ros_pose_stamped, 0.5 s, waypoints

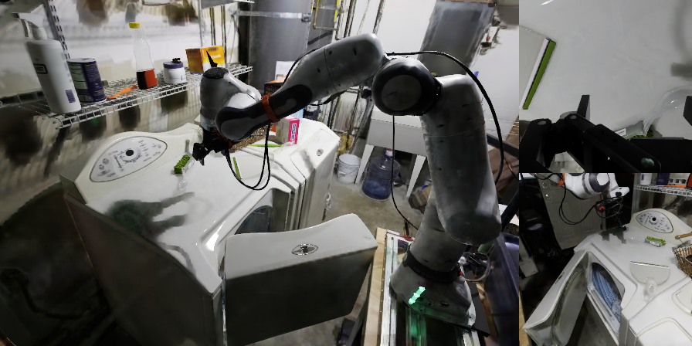R 739 -17 142, 22 -23 -95, 38 92 -13, 90. Camera 245 676 601, 34 -78 -52, -90 -43 6
pose: {position: {x: 0.7394, y: -0.0173, z: 0.1422}, orientation: {x: 0.181, y: 0.970, z: -0.093, w: 0.132}}
gripper: {position: 0.0898}

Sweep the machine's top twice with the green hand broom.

pose: {position: {x: 0.8832, y: -0.0246, z: 0.1084}, orientation: {x: 0.294, y: 0.915, z: -0.149, w: 0.232}}
